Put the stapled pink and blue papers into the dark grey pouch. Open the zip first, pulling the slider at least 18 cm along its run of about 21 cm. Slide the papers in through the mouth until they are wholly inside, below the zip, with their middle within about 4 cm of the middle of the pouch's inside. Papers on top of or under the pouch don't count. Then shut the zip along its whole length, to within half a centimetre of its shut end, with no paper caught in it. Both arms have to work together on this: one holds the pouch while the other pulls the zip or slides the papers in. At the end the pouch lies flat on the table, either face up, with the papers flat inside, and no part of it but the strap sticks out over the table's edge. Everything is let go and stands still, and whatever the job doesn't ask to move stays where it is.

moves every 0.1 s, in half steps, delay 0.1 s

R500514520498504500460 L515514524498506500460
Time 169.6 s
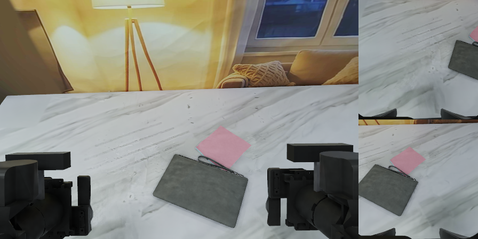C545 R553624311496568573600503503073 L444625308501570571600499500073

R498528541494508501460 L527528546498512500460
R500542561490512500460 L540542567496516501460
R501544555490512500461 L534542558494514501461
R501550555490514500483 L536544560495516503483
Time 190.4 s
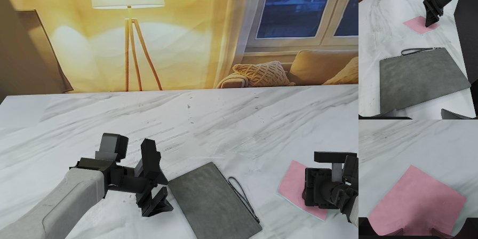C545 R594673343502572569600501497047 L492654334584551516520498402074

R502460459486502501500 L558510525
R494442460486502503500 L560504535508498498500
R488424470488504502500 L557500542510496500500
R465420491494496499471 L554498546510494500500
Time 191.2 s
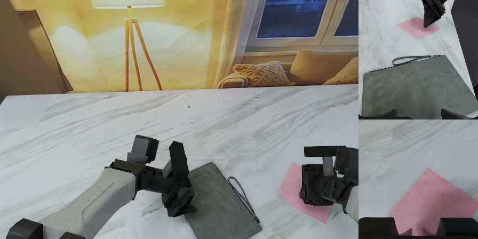C545 R585668341494577563600503505019 L508660335585551511516495401074

R441452512504488497500 L534496538508492500500
R432452518505486497500 L540498535508492500500
R429452522505484497500 L544500534508492500500
R439452520505488497500 L542498535510492500500
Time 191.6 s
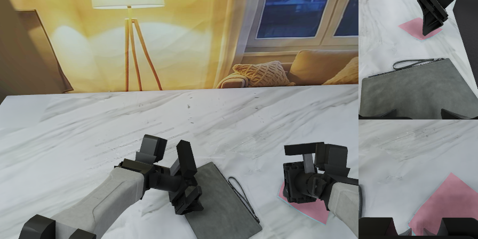C545 R573668343488578562599503515019 L513662338585551511516494401074

R437456523505488497500 L542498537510492500500
R433464522504488497500 L542496537510492500500
R440472518502488498500 L538496537510492500500
R442482516500488498500 L527492531508492500500
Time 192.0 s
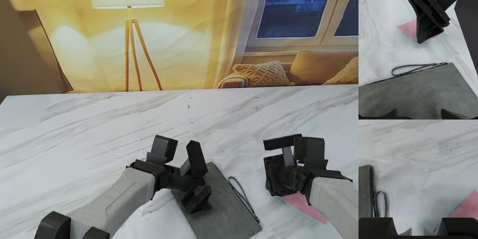C545 R561664347482576563597502526019 L519664339585552511516495401074

R449494510496490499500 L516490527508492500500
R456502505493492497500 L509488525508492500500
R465502501493494497500 L507488523508494500500
R475504497 L507488523508494500500
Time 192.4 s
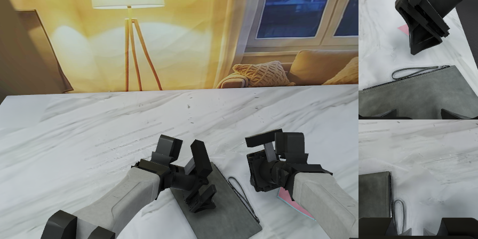C545 R550665350476575561594502534019 L521664340585552512516495401074

R487504496 L507488523508494500500
R493506495 L506490521508494500500
R495510495498506498500 L506492519506494501500
R495512495498506498500 L506492519506494501500
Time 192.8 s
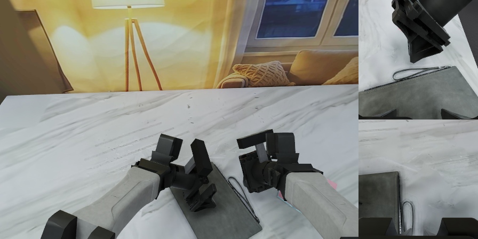C545 R547665349475576560593502537019 L521664341585552512516496401074

R495516493498506498500 L506492519506494501500
R495518493498508498500 L506492519506494501500
R497518495498508498500 L506492519506494501500
R502512498498510498500 L505492517506494501500
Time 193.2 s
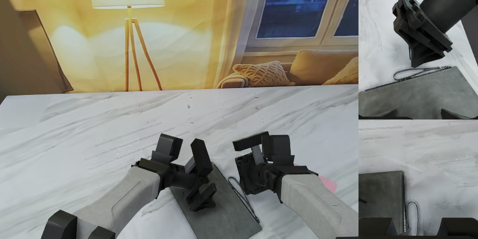C545 R544667349474576560592502538019 L521664341585552513517496402074

R508508498500510498500 L504494511506496499500
R510504500500510498500 L504496507
R512504498500510498500 L503496504
R512502500500510498500
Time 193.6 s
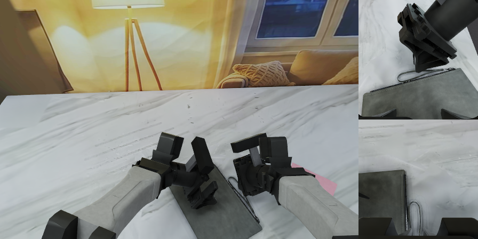C545 R544668348473576560592502538019 L521663343584551515519498402074

R512502498498510498500
R512502498498510498500
R512502498498510498500
R512502498498510498500
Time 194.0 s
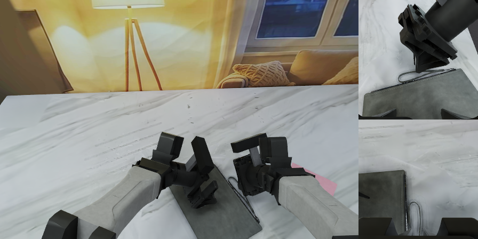C545 R544668349473576560592502538019 L521663343584551516519499402074

R512502498497510496500
R512502498497510496500
R510500498498508498500 L497502496
R508500498498506498500 L497502496
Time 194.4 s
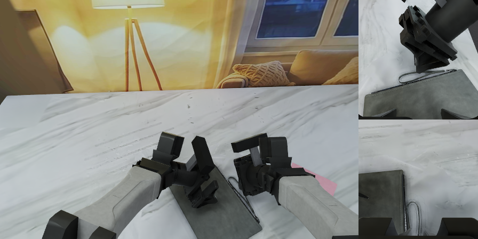C545 R544668349475576560593502537019 L522663343585551516519499402074

R507500496498506498500 L497502496
R507500496498506498500 L497502496
R507500496498506498500 L497502496
R508500498498506498500 L497502496
R507500496498506498500 L497502496
R505500497 L497502496
R505500497 L497502496
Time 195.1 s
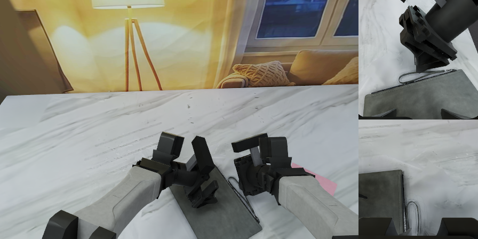C545 R544668349476576560593501536019 L522663343585551516519499402074

R504500497 L497502496
R504500497
R504500497
R504500497 L500496500
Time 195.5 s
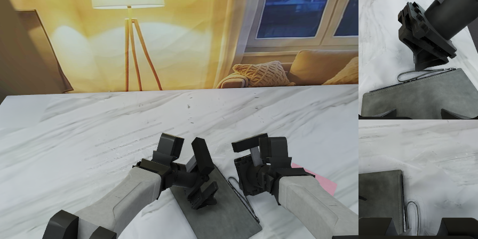C545 R544668349476576560593501536019 L521664343584551516519498402074

R504500497 L500496502
R502504502 L500504502
R501510504 L502512502
R500514508 L502520502
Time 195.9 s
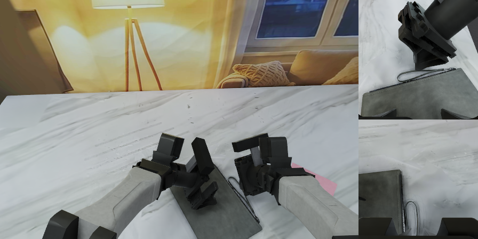C545 R545668349477576560594501535019 L521664343584551516519498402074

R498516513 L502526502
R497512517 L504528501
R496506521 L504528501
R496498523508498500500 L502530502
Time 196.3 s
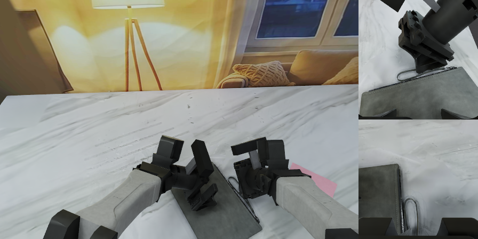C545 R545673348477579557594502534019 L521665343585551516519499402074

R497494525510498500500 L502534500
R497498525510498500500 L502536500
R496502523508498500500 L502538500
R496506521508498500500 L498540498
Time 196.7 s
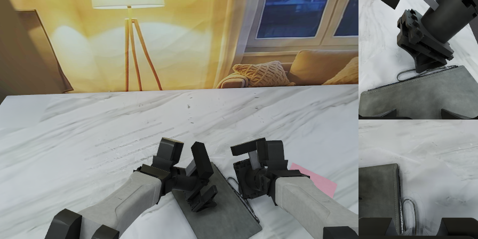C545 R545673348477579558594502534019 L522667343585550517519500402074

R496510521508498500500 L493544497
R496514521508498500500 L489546496
R498518519508498500500 L485550497
R498518519506498501500 L481556496
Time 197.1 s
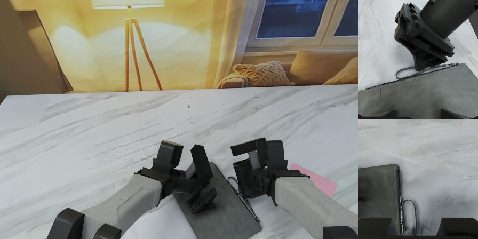C545 R545673349477578558594502534019 L522669343586549517519501402074

R497518517506498501500 L480562494495500505500
R497518515 L478566492493500507500
R497518515 L478570490491500508500
R497518515 L473576489492498510500
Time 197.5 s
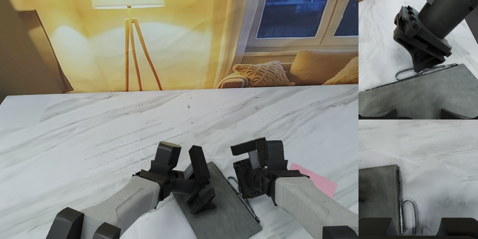C545 R545673349477578558594502534019 L522669343587546516518502402074

R497518515 L473580489492498510500
R497518515506498501500 L471582487490498512500
R497518515 L471582487489496515500
R497518515506498501500 L471584487487496517500
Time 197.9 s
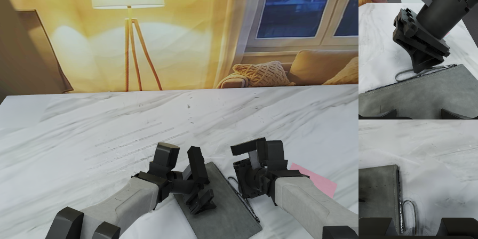C545 R545673349477578558594502534019 L522669343588544516516503401074

R497518515 L471584487487496517500
R497518515 L471584487487496517500
R497518515 L471584487487496517500
R497518515 L471582487487496517500
R497518515 L471582487487496517500
R497518515 L471584487487496517500
R497518515506498501481 L471584487487496517500
R497518515506498501481 L471584487487496517500
R494518511504496501494 L471582487487496517500
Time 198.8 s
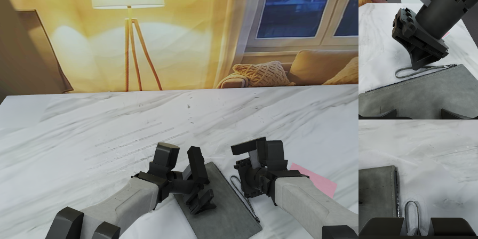C545 R546673350479577560594500533003 L522669343589544516516503401074

R491518508 L471584487487496517500
R491518508 L471584487487496517500
R491518508 L471582487487496517500
R493518507 L471584487487496517500
R491518508 L471584487487496517500
R493508504505496503499 L471584487487496517500
R492496502507496503499 L471582487487496517500
R493486497507496505500 L471582487487496517500
R493476495509496504500 L471584487487496517500
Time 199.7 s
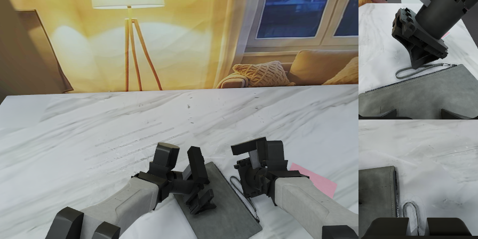C545 R546673350479577560594500533000 L522669343589544516516503401074

R492466500514496507499 L471584487487496517500
R490454502518496509499 L471584487487496517500
R484454513518496511499 L471584487487496517500
R480456522518496511499 L471582487487496517500
